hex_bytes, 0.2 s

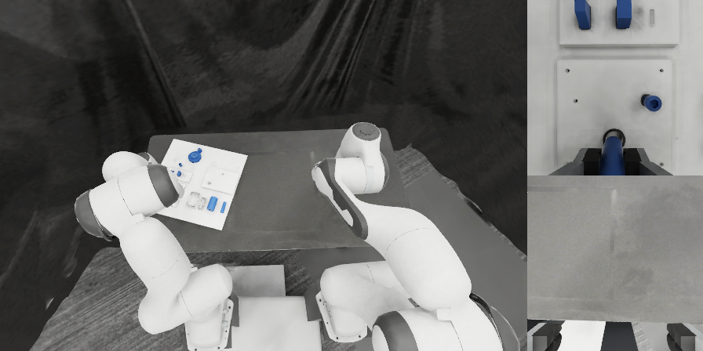R 249 881 449, -1 100 2, 100 1 6, 78. L -438 1146 524, 0 100 0, 96 0 -26, 15. Camera 1197, -1 88 47, 100 1 0

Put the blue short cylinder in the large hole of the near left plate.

8008008008008008000007FD7FE830800800800FFF
